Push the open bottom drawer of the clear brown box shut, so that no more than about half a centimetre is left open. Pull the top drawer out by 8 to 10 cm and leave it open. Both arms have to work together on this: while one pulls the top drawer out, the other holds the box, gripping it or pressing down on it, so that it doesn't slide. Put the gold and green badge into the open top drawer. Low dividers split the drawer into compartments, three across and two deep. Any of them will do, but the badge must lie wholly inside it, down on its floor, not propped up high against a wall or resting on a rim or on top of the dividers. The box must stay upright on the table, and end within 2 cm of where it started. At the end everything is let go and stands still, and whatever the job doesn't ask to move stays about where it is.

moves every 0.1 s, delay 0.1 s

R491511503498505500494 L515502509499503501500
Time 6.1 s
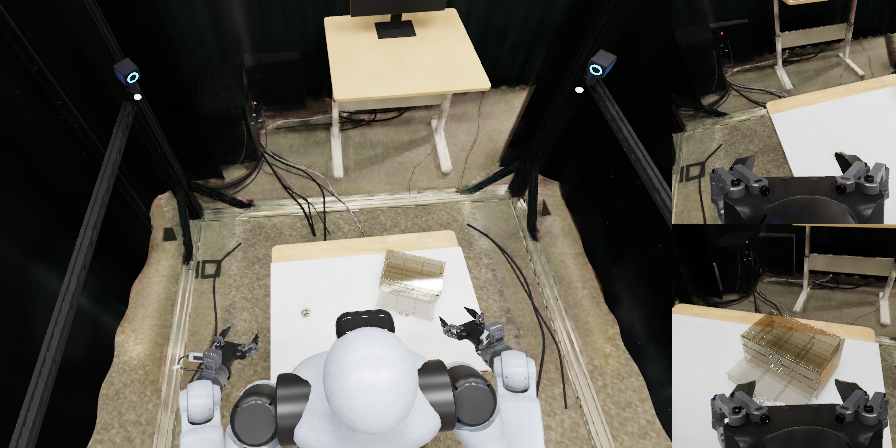C557 R581813366472560575594500535090e590768220 L419809352515558580598501480090e429761205

R483523506496509500494 L529504518498506501500
R470529508496511501489e491515506 L547504529498509501494
R468531509495513501492e491518509 L554505534497510502494e448521537
R463533507494512501488 L560504537497512502492e425511552
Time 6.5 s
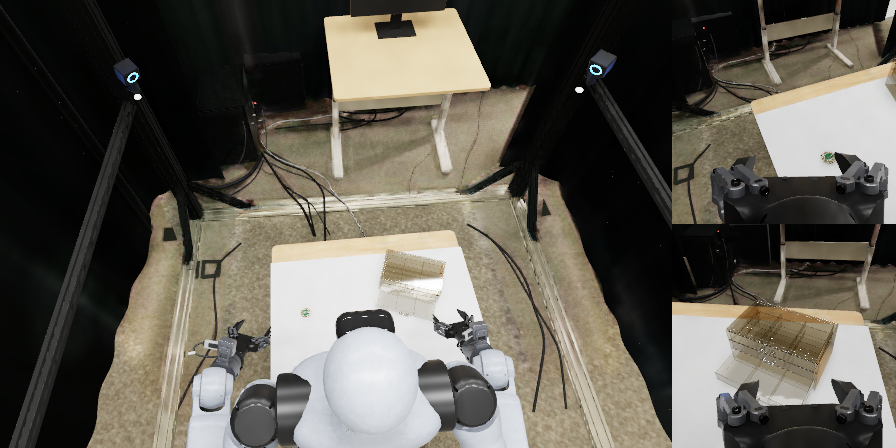C557 R575825369487565575599500517079e587774224 L433812361520562576596503472086e414765217

R465532509495512501492 L561506536497513502495
R465534508495512501488 L560507535496513502493
R466537507494512501492 L558510533495513503495e416479611
R465537508494512501488e489532531 L556510533496513504493e446488613
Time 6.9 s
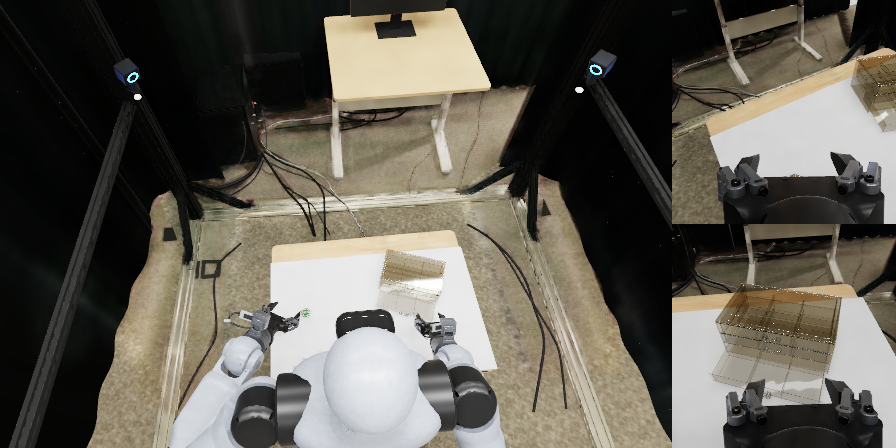C557 R566836373500569572600501499067e586782231 L455814373529566569591503459079e388765243

R467537508494512501492e473534529 L555510534496512504495
R469538509494512501488 L557509536496512504493e487495613
R473539511494514500492 L560509540496513504495e497487619
R480538511496509500494e478521526 L563510543496514505494e509483621
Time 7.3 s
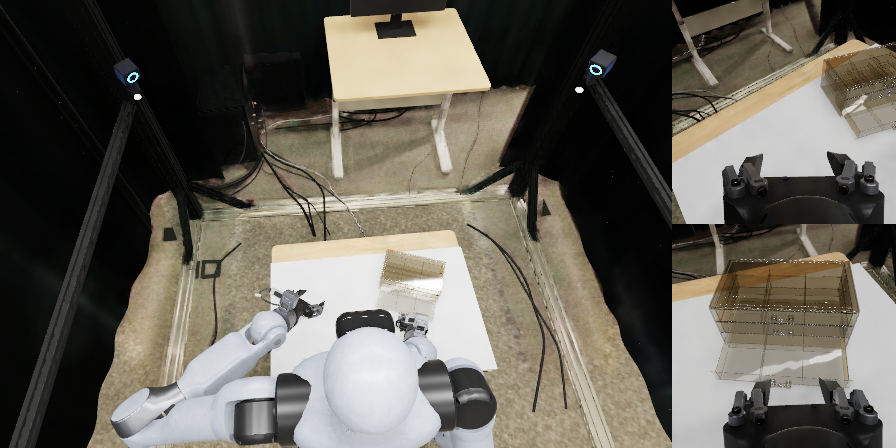C557 R554852378515576564597500477052e576796243 L478818385538571560583502445071e379762288

R485537511498503501500e506513526 L564511546496514506500e521478620
R497533510 L563510547496514506494e531475612
R497530509 L557509546497513506495
R499517505e518503516 L551509542497511505493
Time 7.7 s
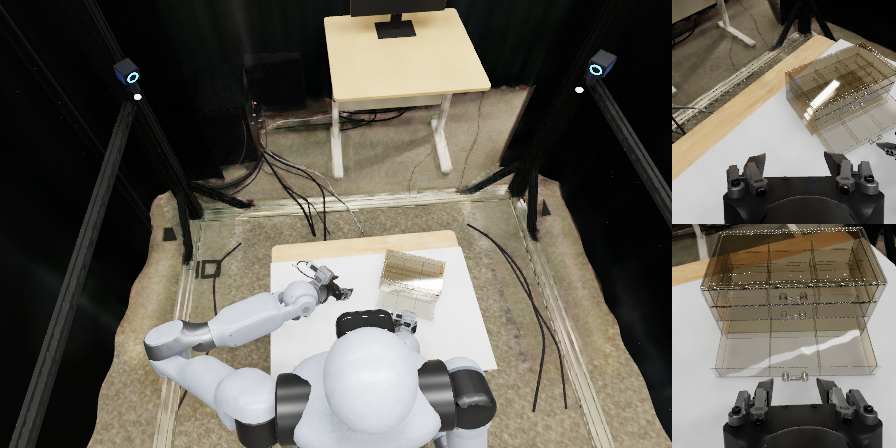C557 R551864382516576562597500474050e573800251 L502821398544576549573502432066e387756322

R500507501e524500514 L550510538496510504495e545473566
L550509539497510504493
R498501500 L549510540497510504495
Re519499511 L545519537497509503494e555480543
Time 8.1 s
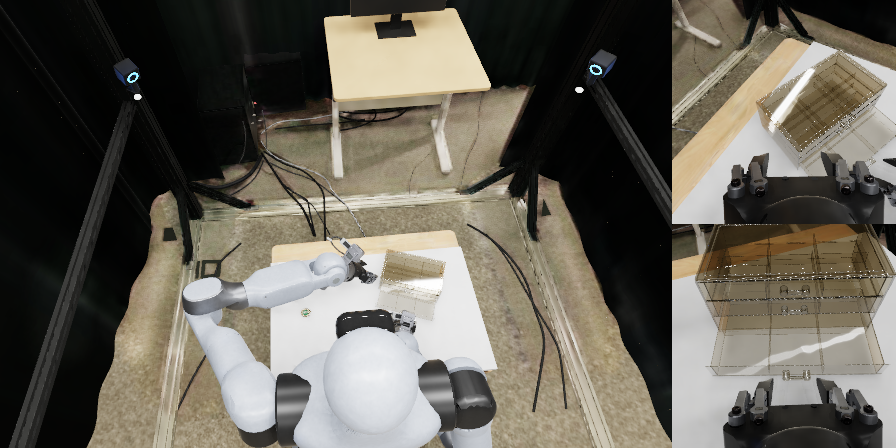C557 R551866383516577562597500474050e579801255 L525825410547580537561501421059e407748347

Re525498515 L539525536498508503500
L528534530499504503500
L524536526
Re521497514 L516536516e535504510
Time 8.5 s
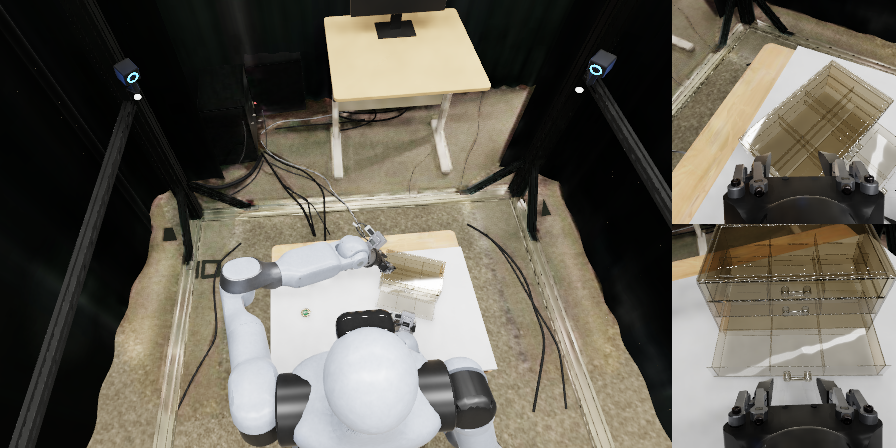C557 R551866383516576562597500475050e584800258 L542834422549582530553500415055e428745359

R501501499e525496517 L511532510e528501508
L502518507
L499506504
L500501501
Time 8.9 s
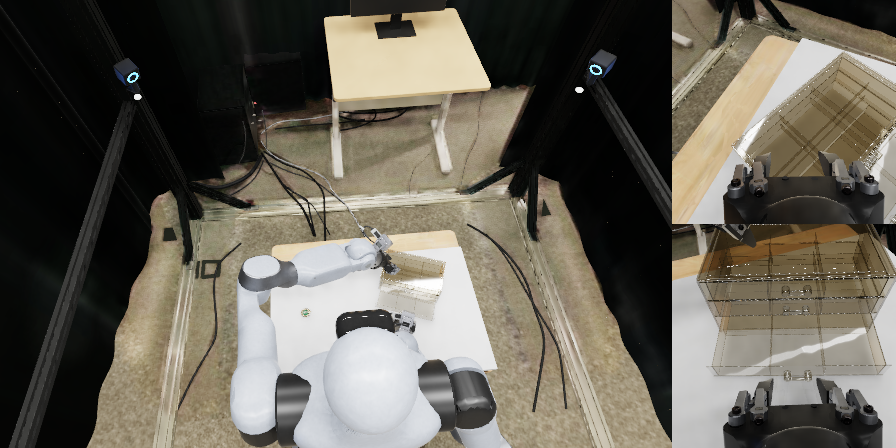C557 R551866383516577562597500475050e589800260 L546844425548582530553500415054e437747361

hold
hold
hold
hold
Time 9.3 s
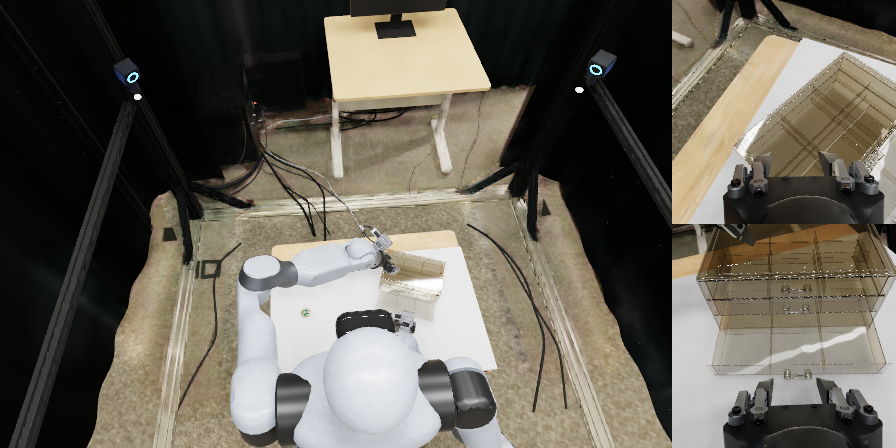C557 R551867383516577562597500475050e590800261 L546844426548582530553500415054e438747361

hold
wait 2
L500504498
L500508496
L500511495
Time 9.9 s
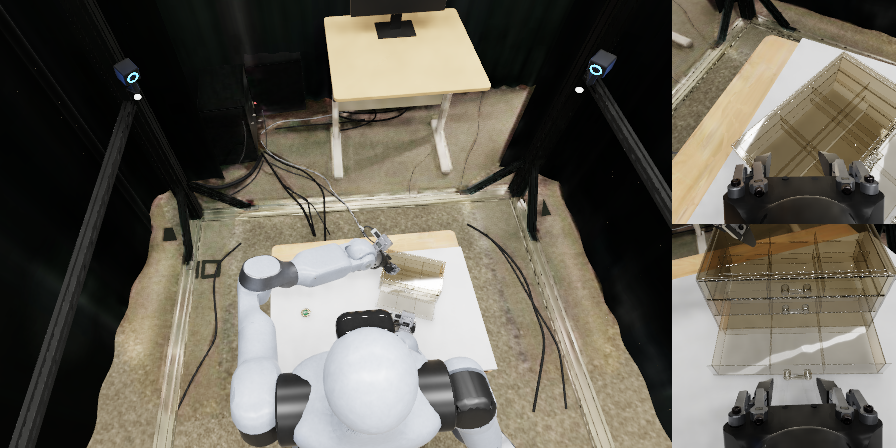C557 R551867383516577562597500474050e590800261 L546845425548582530553500415054e438747361

L500510497e504497502
L500509498e505495503
L497511497
L496514495
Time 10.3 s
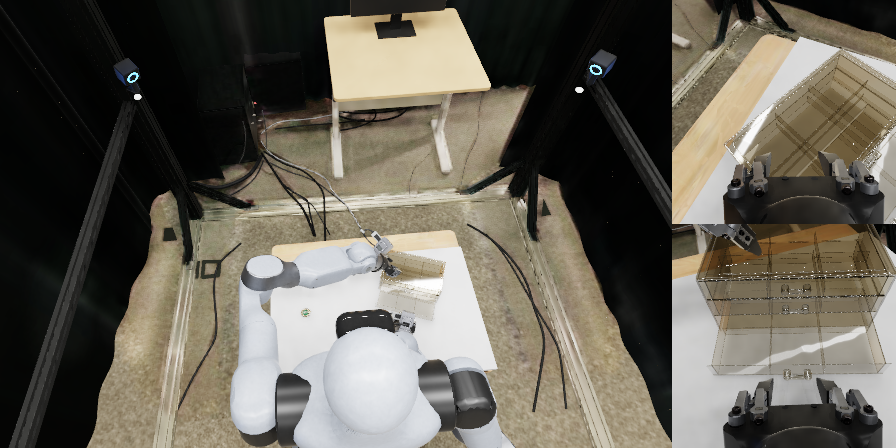C557 R551867383516577562597500474050e590800261 L547847424549582531553500415054e439746361

L495513494
L494513493
L494512493
L494511493
L494510493
L494509493
L494510493
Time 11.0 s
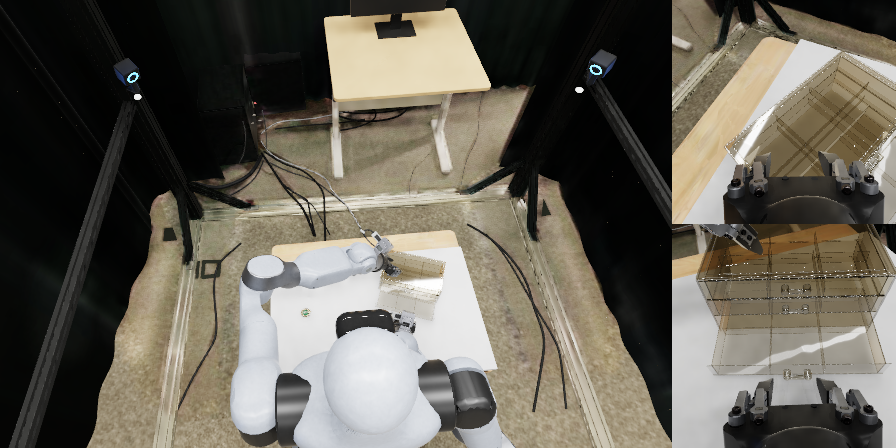C557 R551867383516577562597500474050e590800262 L548847425549581532553501415054e439746361

L494510493
L494510493
L494511493
L494511493
L494511493
L494511493
R504507507 L494511493
R508513514 L494511493
R511511524 L494511493
R511505531e507504528 L494511493
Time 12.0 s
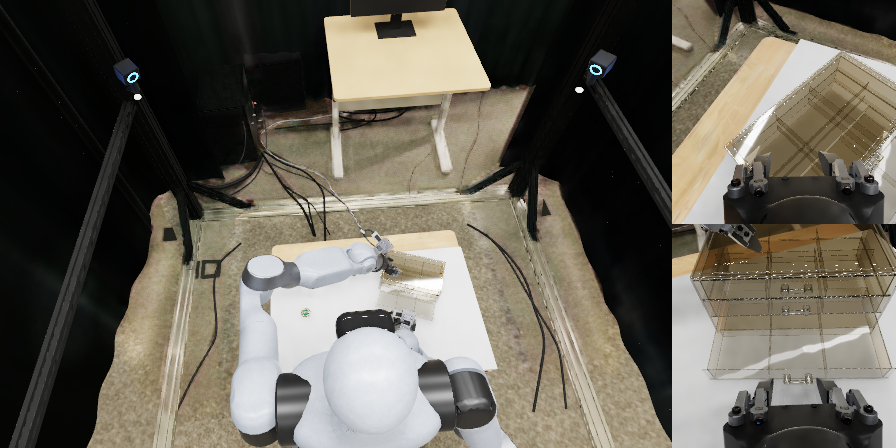C557 R552870386516577562597500475050e590800264 L548847425549581532553501415054e439746361

R510501535e508504532 L494510493
R511500535 L494510493
R507501527 L494510493
R507500522 L494510493
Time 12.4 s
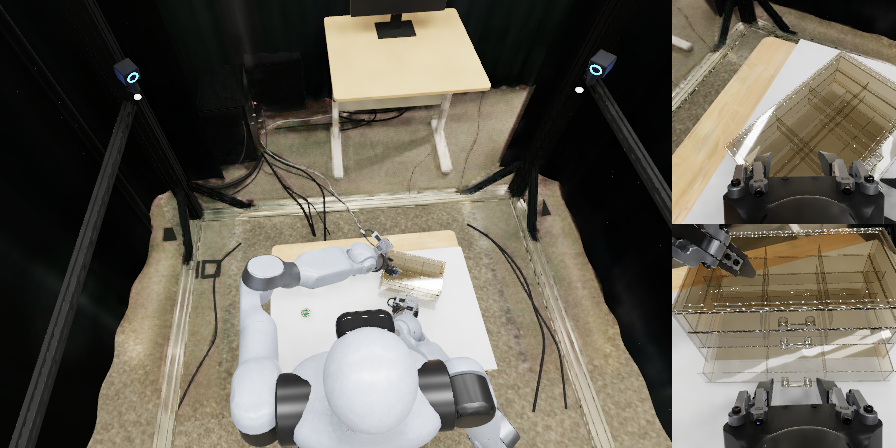C557 R556870399516577562597500475050e593802275 L548847425549581532553501415054e439746361

R505500516e508498518 L494510493
R504500513e511496517 L494510493
R503500507 L494510493
R501501502 L494510493
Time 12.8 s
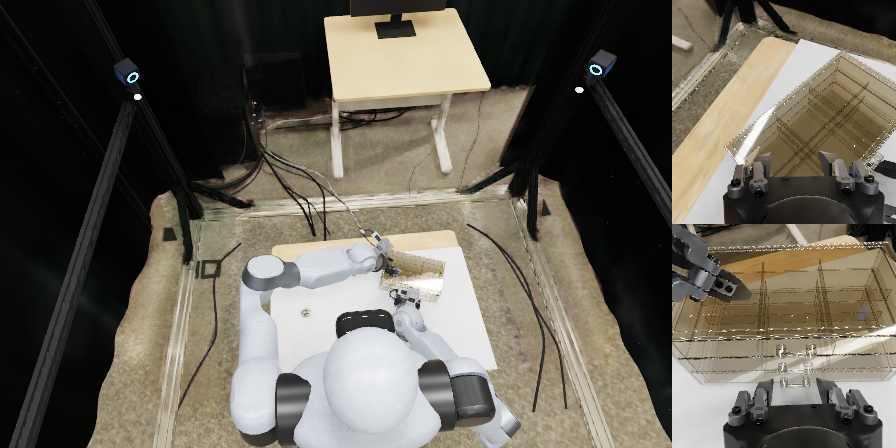C557 R557870405516577562597500475050e595802282 L548847425549581532553501415054e439746361

R501500501 L494509493
R501500501 L494508493
R501500501 L494508493
R501500501 L494508493
R501500501 L494508494
R501499501 L494509494
L495509494
L495509494
L494509494
L494509494
L495509494
L495509494
L494509494
L494508494
L495508494
R500488496 L495508494
R499477492 L494508494
R496468493 L494509494
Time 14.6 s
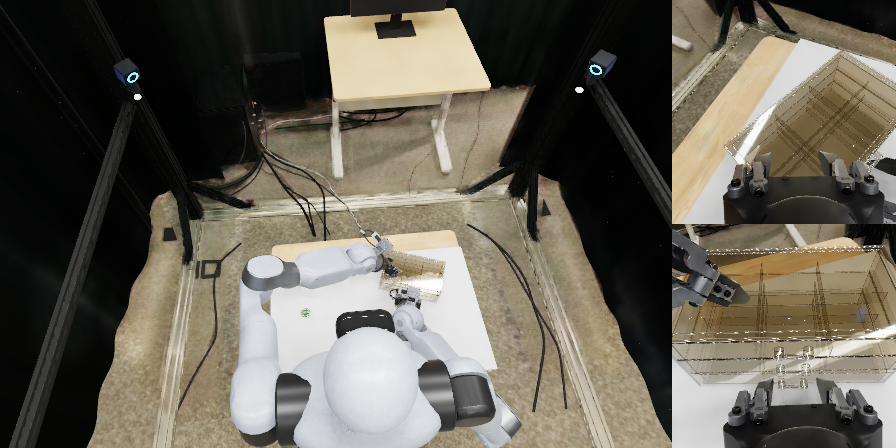C557 R558867404517577562597499474050e596801282 L547847425549581532553501415054e439746361

R494466494e515492505 L495508494
R496471499e519491512 L495508494
R495478504 L495508494
R494492500500498501475 L495508494
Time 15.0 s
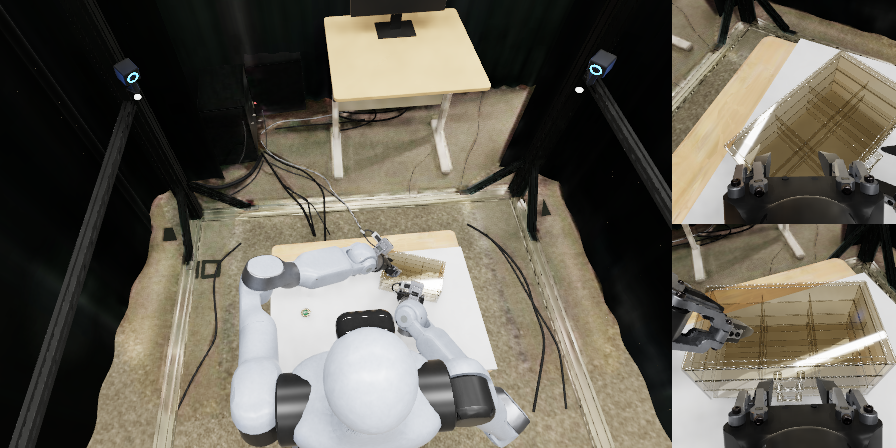C557 R559854404517576562596500474050e600799284 L547847425549581532553501415054e439746361

R495499498500498501476e505497502 L495508494
R498502497499499500483 L495508494
R499502497499499499491 L494508494
R499502497499499500491 L494508494
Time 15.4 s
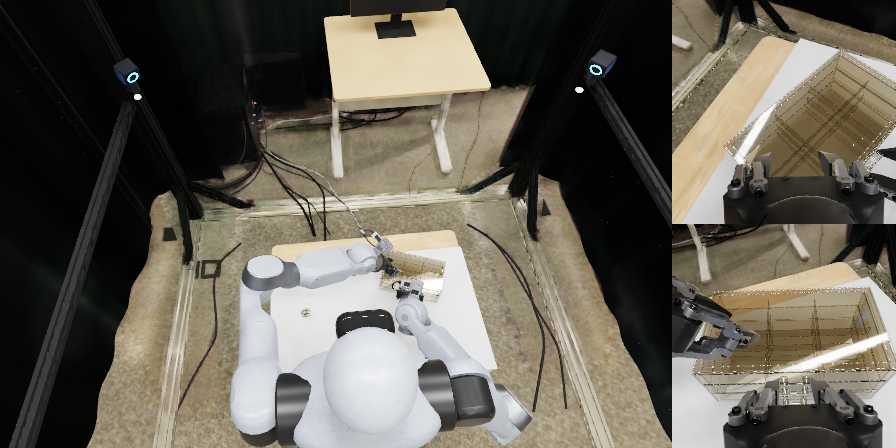C557 R558853405516576563597500475036e601799285 L548847425549581532553501415054e439746361

R499502497499500500491 L494508494
R499502497 L494509494
R499502498 L494509495
R499502498 L494509495
R499502498 L494509494
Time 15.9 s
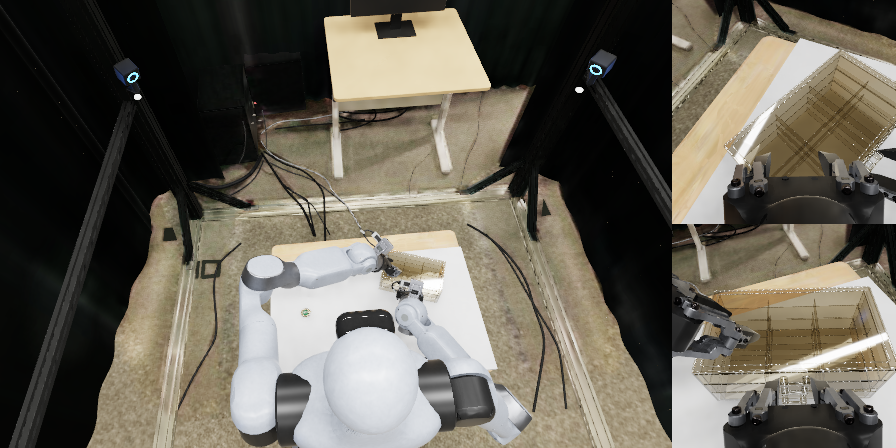C557 R558853404516576562597500475036e601798284 L548847424549581532553501415054e439746361

R499502499 L494509494
R499502499 L494510495
R499502499 L494510495
L494510494
L494509494
L494508495
L494508495
R497501488 L494507494
R495501478 L494507494
R493501470e514491487 L495507495
R493501469e516489488 L495508495
R493501468 L495508495
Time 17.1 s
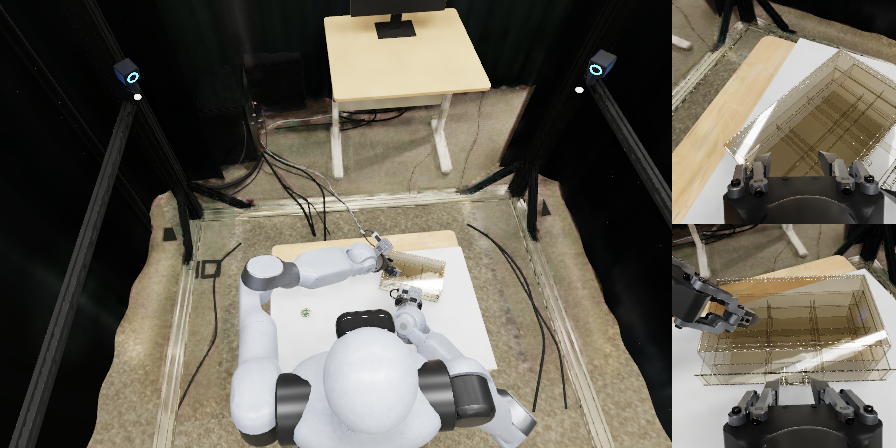C557 R555853395516576562597500474036e604797280 L547847424549581531553501415054e439746361

R493501468 L495508495
R493501470 L495508495
R494501473 L495509495
R496501484 L495509495
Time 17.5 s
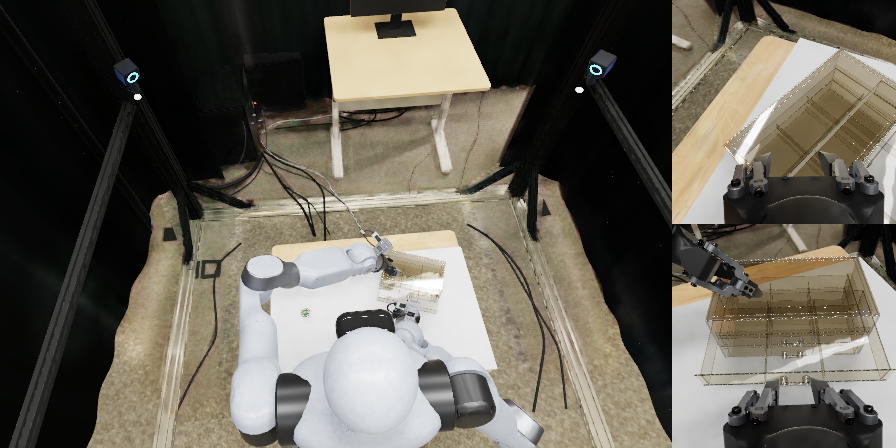C557 R553853385516576562597500474036e606795275 L547847424549581531553501415054e439746361

R498501493 L495509495
R499501498 L495509495
R499501498 L495508495
R499501498 L495508495
R499501498 L495508495
R499501498 L495508495
R499501498 L495507495
R499501498500499500514 L490494493
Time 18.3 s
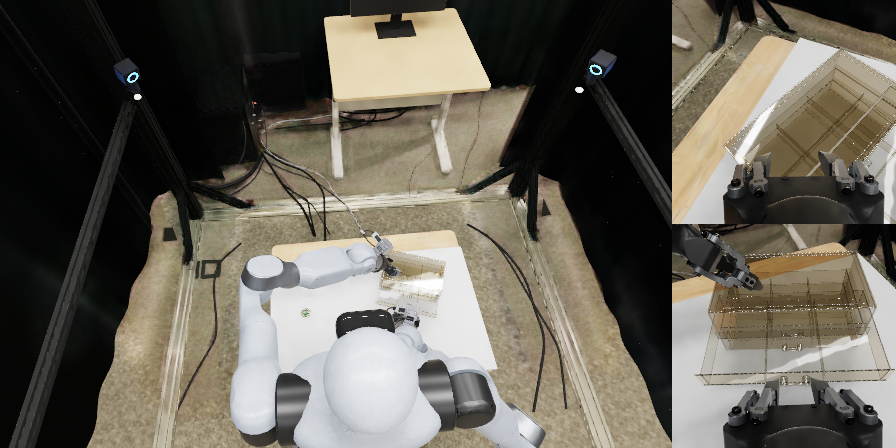C557 R552853383516576562597500474036e606794273 L547847424549581531553501415054e437745361

R499501498500499500514 L485481491
R500500500500499500512 L471471488498500503500
R500498503 L462467484498500504500
R499488495 L450483479497499506500
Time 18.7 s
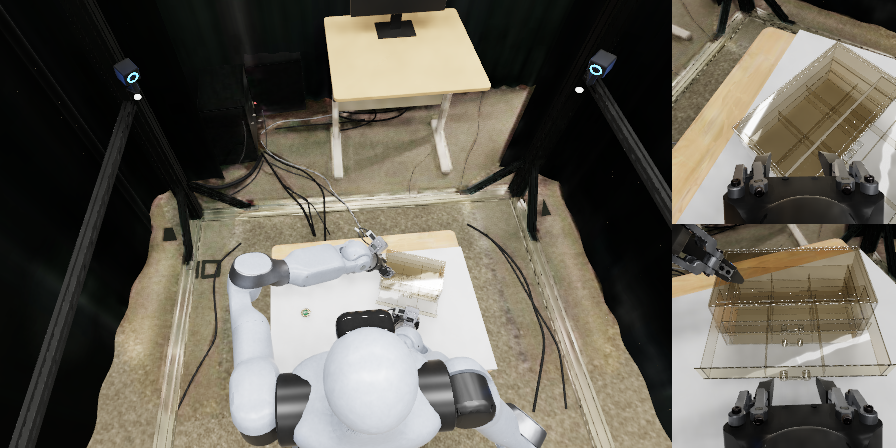C557 R552854382516577562597500475049e607794272 L538840420545584529554500416054e430741360

R498479486 L447499474495500507500e467472491
R504475480 L444508471494500507500e471472490
R512476478 L442508474495500508500
R524480479 L441509472495499508500
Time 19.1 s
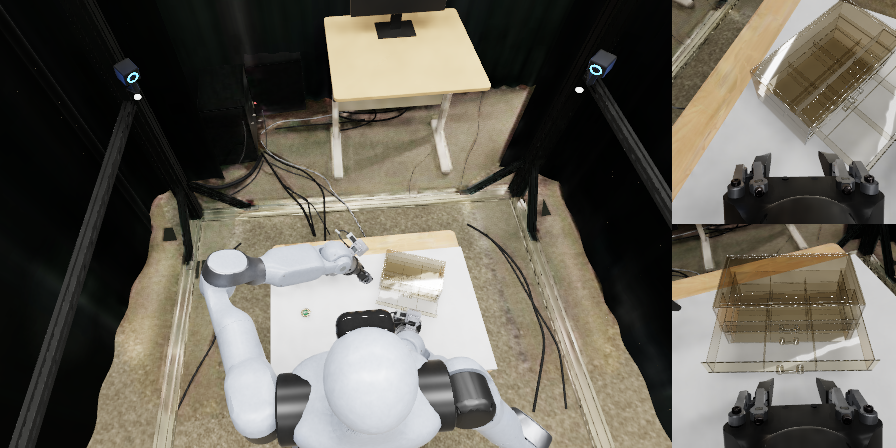C557 R554846375516577562597500476049e611788268 L513840410535591523555500416054e415730356

R531484481 L443508472495499508500
R530487485 L443508473495499508500e476479485
R525489487e520470482 L444508473495500508500e479477486
R513493493e508484487 L442510473494500508500
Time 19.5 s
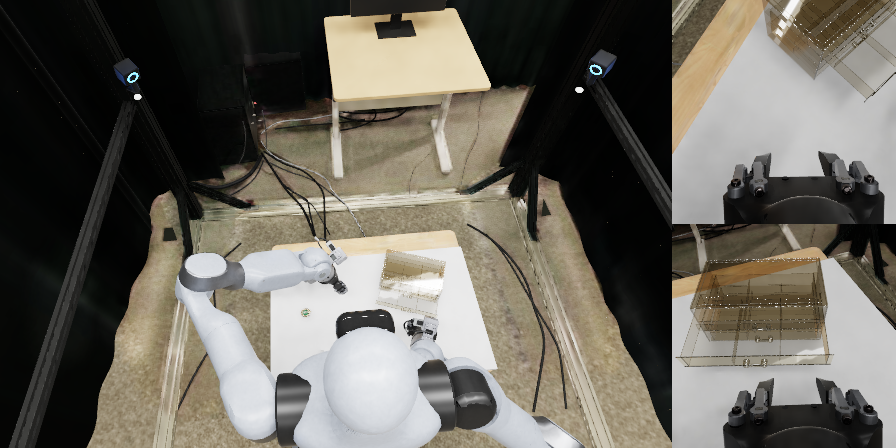C557 R564842368516577562597500476049e620778262 L492844402526595518556500417054e406725351

R505496498 L441512473494499508500
R500497501 L448519477495499507500
R500498501 L454525480496500506500e495492496
L464533484498500504500e500498500
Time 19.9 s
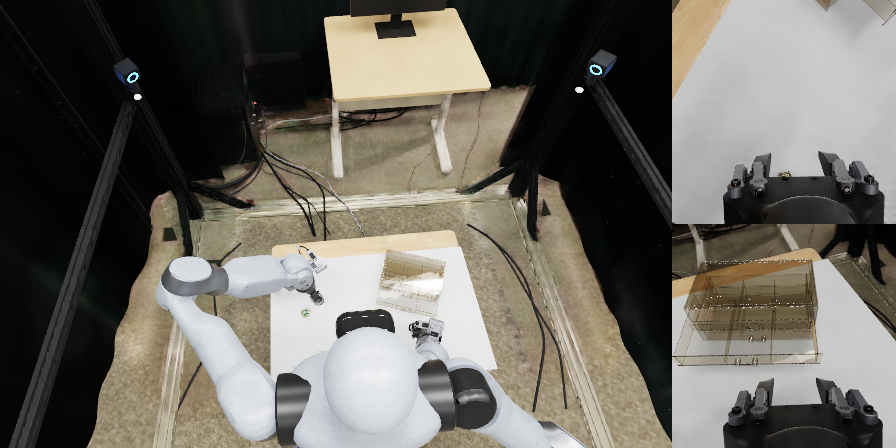C557 R566841367516577562597500476049e622775259 L469852391516598510556499417054e399721347

L468536489
L478534491
L484531493
L492517498e508501507
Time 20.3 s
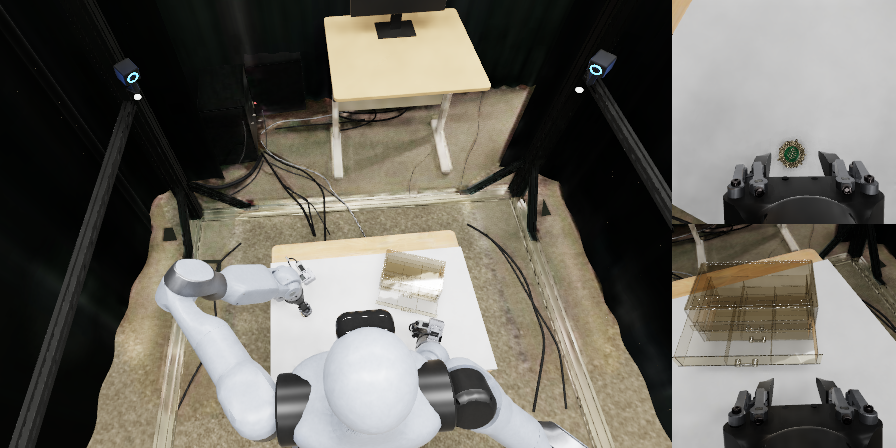C557 R566841367516577562597500476049e622775259 L460863389513599510556501417054e399722347

L496506499e508495507
L498499502
hold
hold
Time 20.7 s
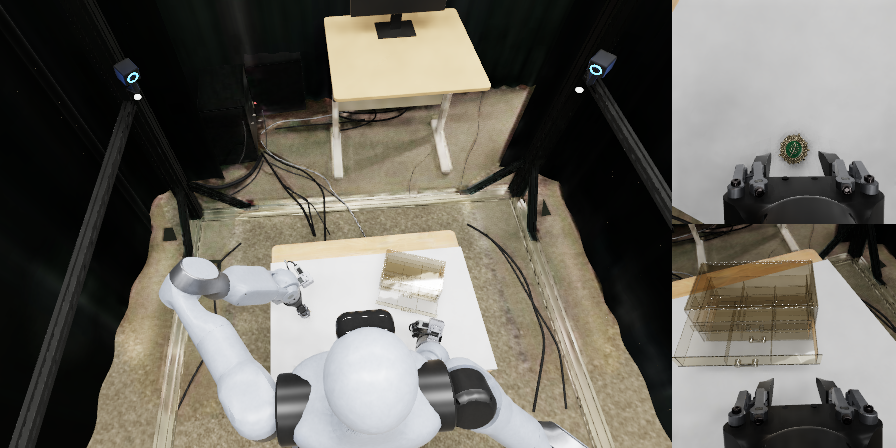C557 R566841367516577562597500476049e622775259 L459866388513599510556501417054e401722348

hold
L500502501
L500504501
L500505499
L500506499e513492510
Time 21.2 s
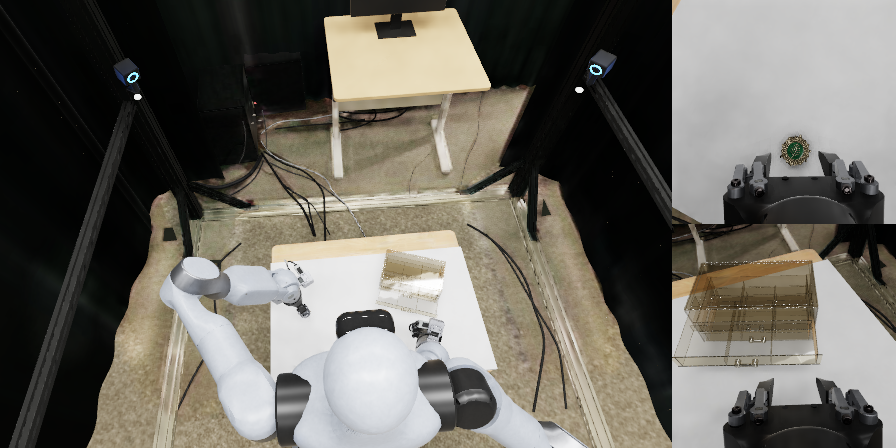C557 R566841367516577562597500476049e622775259 L459867389513599510557501418054e402722349

L500506499e516491512
L497504501
L497505501
L499506501
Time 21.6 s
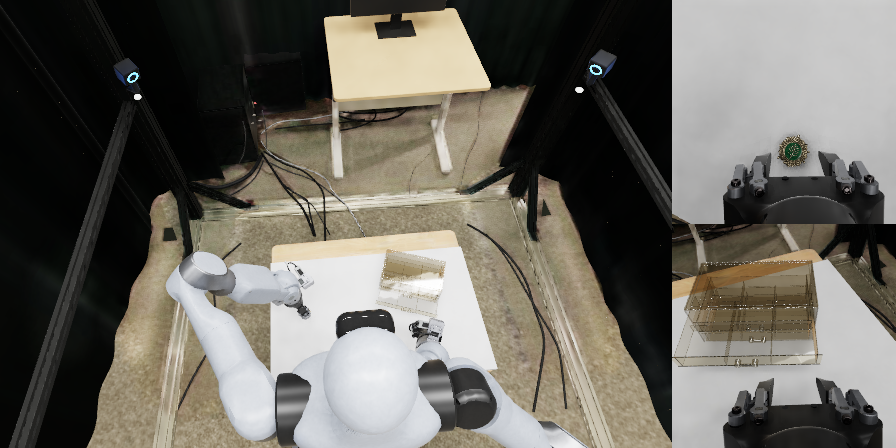C557 R566841367516577562597500476049e622775259 L459869389513599510556500417054e406721351

L500505499e510497507
L500505500e511496508
L498505502
L498506501
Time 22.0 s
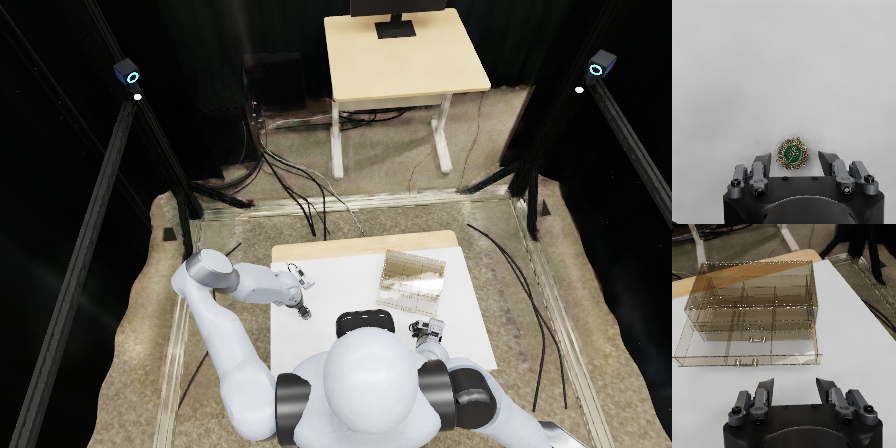C557 R566841367516577562597500476049e622775259 L459871389513599510556501417054e408720353

L500505499
L500503499499500500468
L500502499500500500468e505498503
L500501499500500500477e504498503
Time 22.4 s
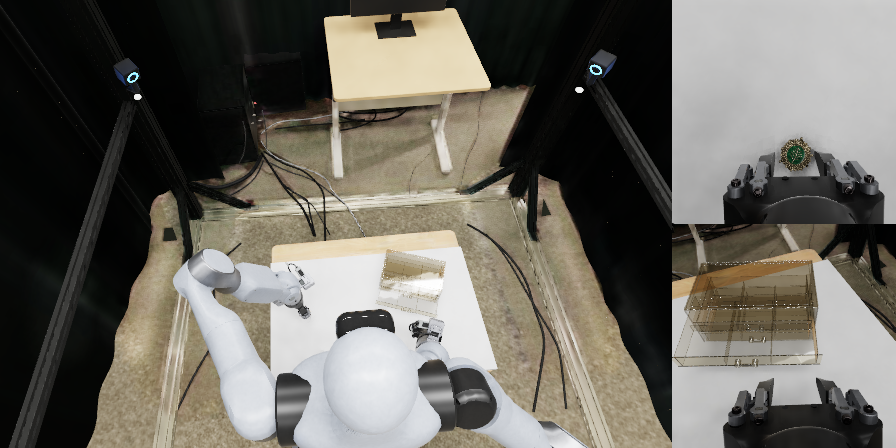C557 R566841367516577562597500476049e622775259 L459872389513599510557500418040e409721354

L499501498500500500490
L499501498500500500490
L500501498500500500490
hold
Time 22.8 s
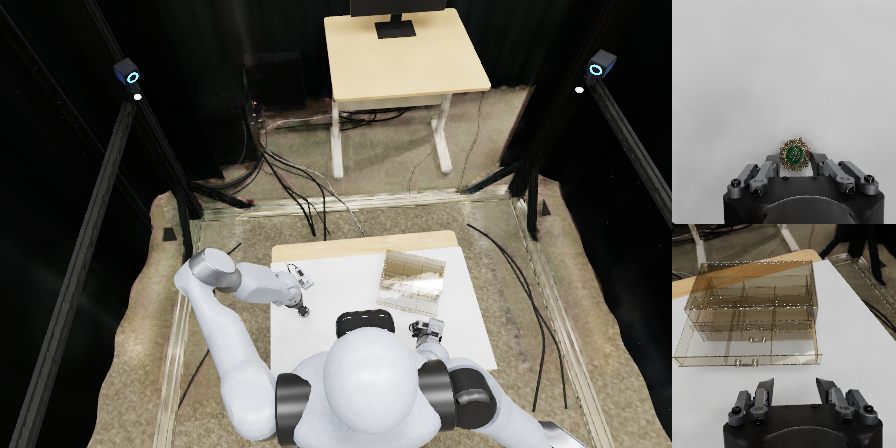C557 R566841367516577562597500476049e622775259 L459872389513599510557501418034e410720354

hold
hold
L500500500
hold
L500499500
L500498500
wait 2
L505485502
L511472503
L522457507
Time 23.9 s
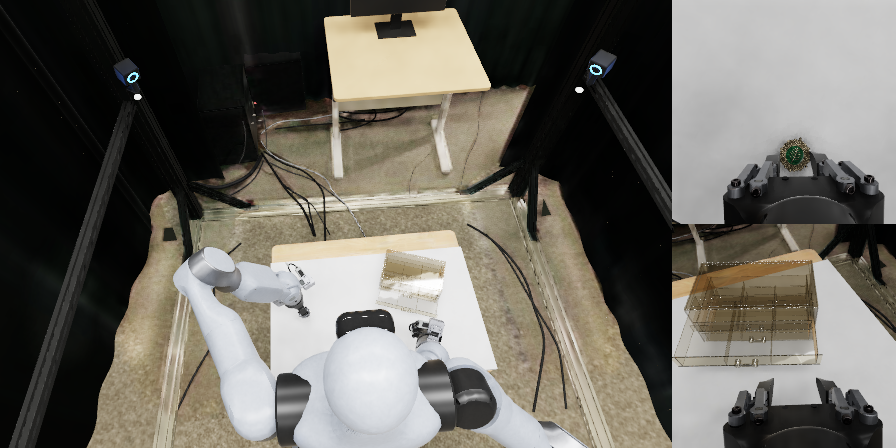C557 R566841367516577562597500476049e622775259 L460869388513599509557500418034e410718354

L530450508
L542450509
L549455509502501499490e524468508
L556465509502501498490e532475513
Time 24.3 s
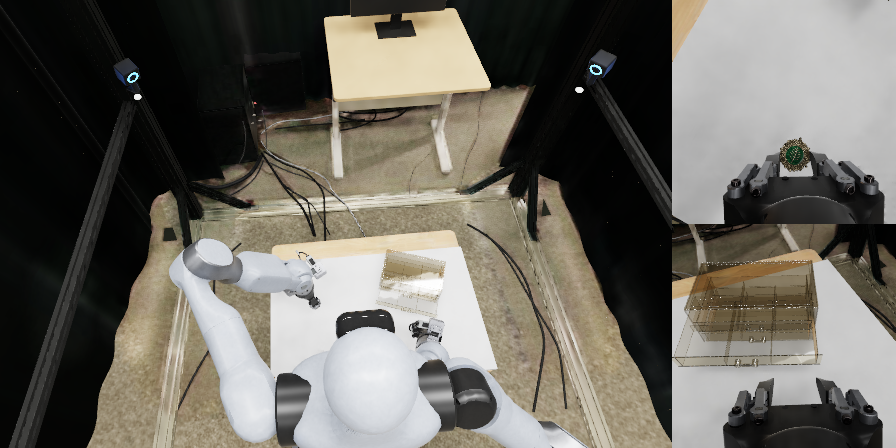C557 R566841367516577562597500476049e622775259 L473851390513599509558500418034e413708354

L558472511503501498490
L560481510503501498490
L563485510502501498490
L564489510502500498490
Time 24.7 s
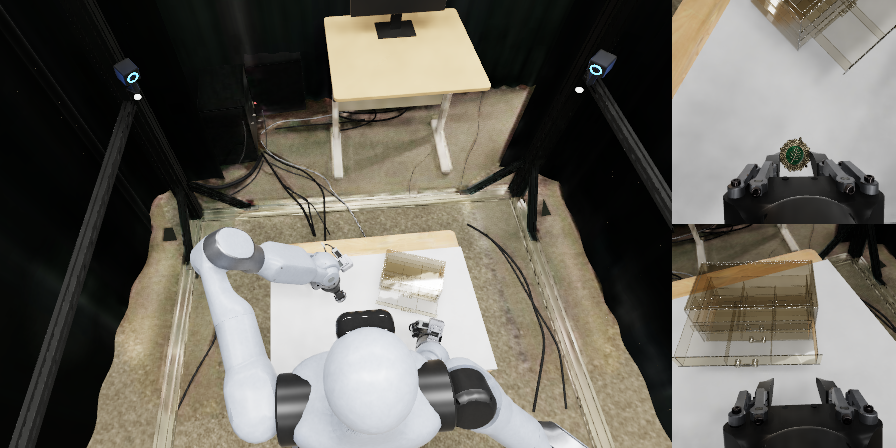C557 R566841367516577562597500476049e622775259 L496842391516598511557500418034e426703359

L564489511502500497490
L563490510502500497490
L562490511502500498490
L552500510
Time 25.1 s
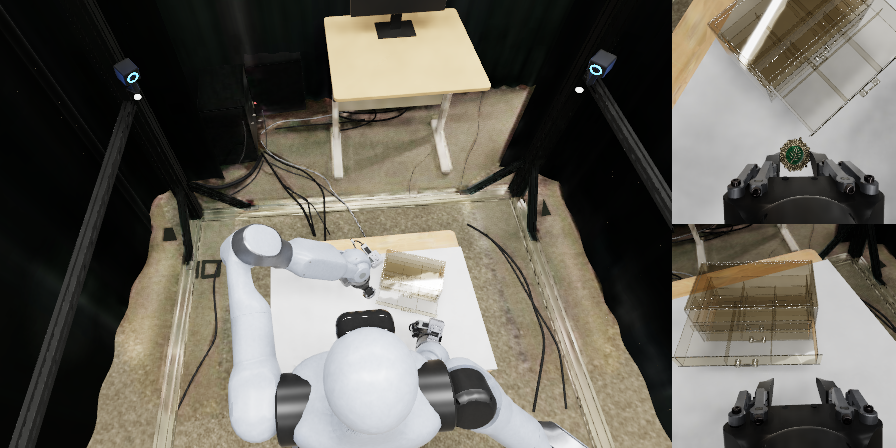C557 R566841367516577562597500476049e622775259 L524838393519597513557500418034e442707364

L542509511502500498490e524527507
L527518510e511536505
L521520507
L511512505
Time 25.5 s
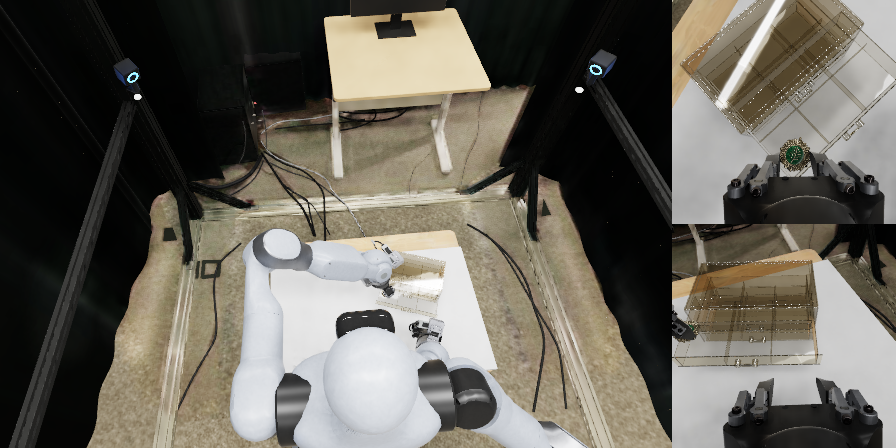C557 R566841367516577562597500476049e622775259 L536843395520597514556501417034e450715366

L505503503
L501498504
L500498503
L500499502
